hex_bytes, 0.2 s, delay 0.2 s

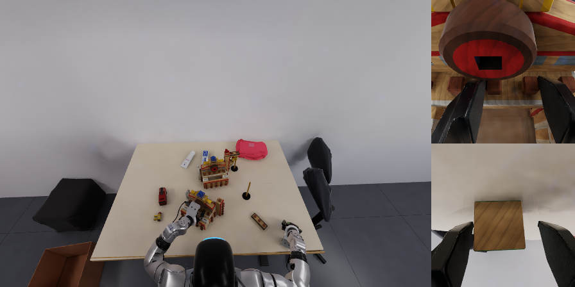R 419 985 334, 29 72 63, -90 -2 44, 56. L -76 910 385, 45 51 73, 85 0 -53, 45. Camera 1004, 0 72 70, 100 -1 0

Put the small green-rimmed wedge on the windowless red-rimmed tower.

80B8018048027FB7F84E2800800800800800800FFF
